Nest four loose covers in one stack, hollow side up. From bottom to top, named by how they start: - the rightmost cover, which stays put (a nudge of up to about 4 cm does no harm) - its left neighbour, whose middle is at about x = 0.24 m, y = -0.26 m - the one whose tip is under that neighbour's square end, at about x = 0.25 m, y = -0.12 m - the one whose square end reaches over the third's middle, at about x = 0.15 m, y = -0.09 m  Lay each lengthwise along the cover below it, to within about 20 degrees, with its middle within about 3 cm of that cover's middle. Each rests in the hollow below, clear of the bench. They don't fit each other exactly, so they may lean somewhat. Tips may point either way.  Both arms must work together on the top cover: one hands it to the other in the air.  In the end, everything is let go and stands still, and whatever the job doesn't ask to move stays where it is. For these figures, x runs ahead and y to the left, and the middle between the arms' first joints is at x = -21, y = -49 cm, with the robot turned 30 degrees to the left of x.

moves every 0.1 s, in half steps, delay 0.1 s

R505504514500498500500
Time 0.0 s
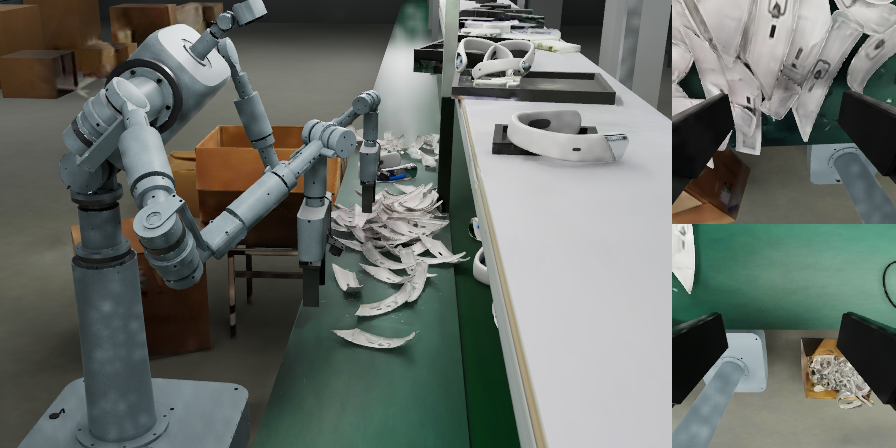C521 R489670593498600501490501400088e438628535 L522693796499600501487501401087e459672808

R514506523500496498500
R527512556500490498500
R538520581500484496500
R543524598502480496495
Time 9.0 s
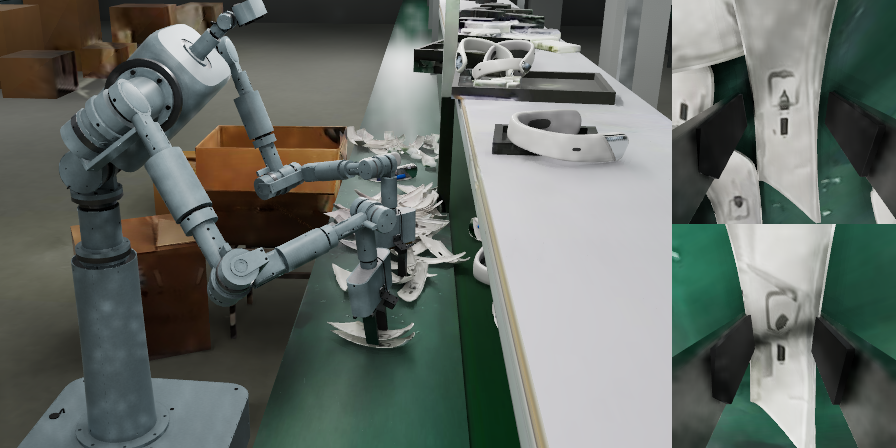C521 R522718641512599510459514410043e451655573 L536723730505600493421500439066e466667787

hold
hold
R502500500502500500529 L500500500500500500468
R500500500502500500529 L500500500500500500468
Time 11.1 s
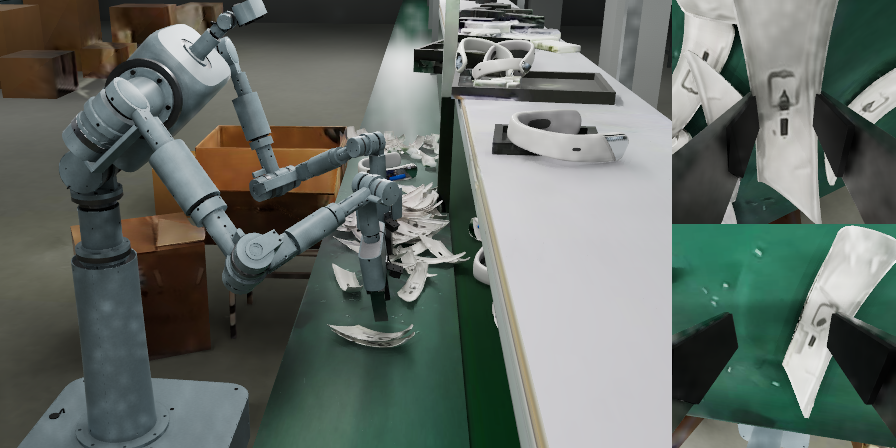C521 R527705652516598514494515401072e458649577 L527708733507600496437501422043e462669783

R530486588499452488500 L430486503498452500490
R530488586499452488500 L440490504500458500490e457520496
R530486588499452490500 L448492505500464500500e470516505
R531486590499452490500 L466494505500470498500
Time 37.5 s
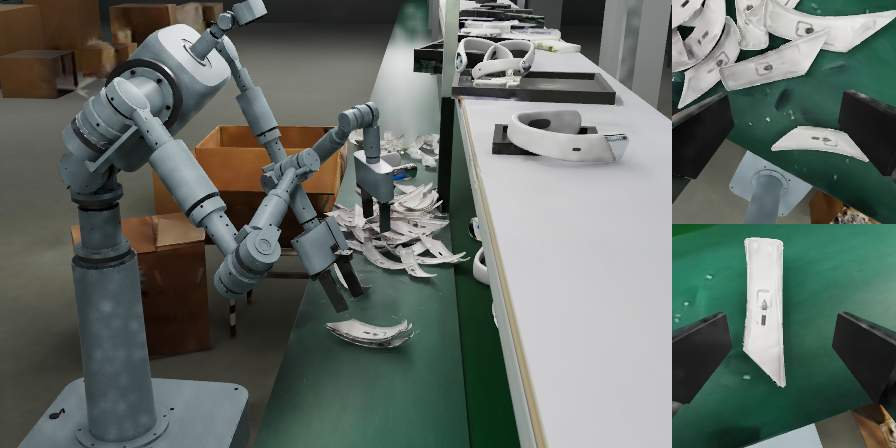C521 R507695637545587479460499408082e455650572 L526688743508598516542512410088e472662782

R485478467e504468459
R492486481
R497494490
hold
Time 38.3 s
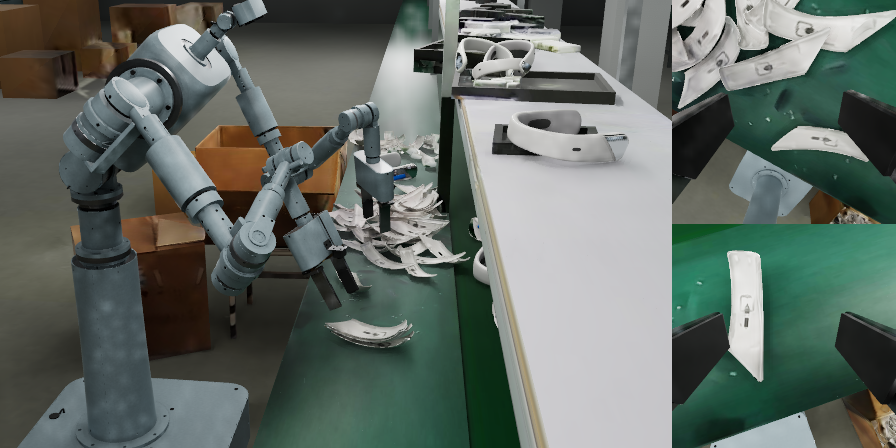C521 R504690631545587479460499408085e455645565 L526688743508598516542512410088e472662782

hold
hold
hold
hold
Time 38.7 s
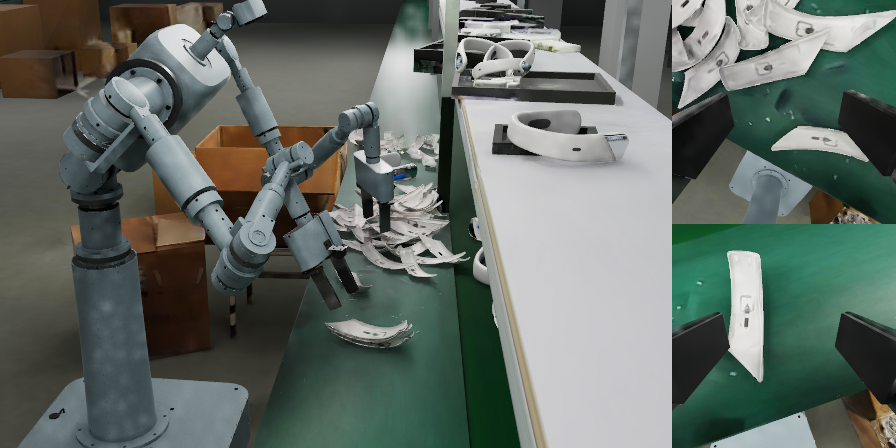C521 R504690631545587479460499408085e455645565 L526688743508598516542512410088e472662782

hold
hold
hold
hold
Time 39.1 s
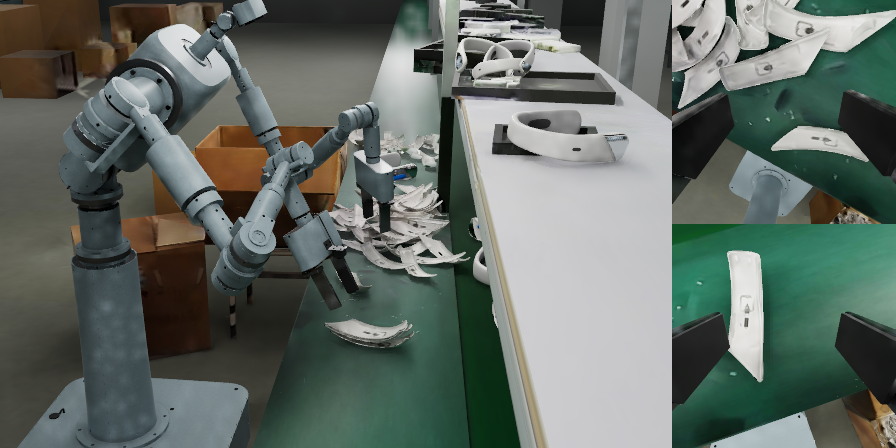C521 R504690631545587479460499408085e455645565 L526688743508598516542512410088e472662782

done
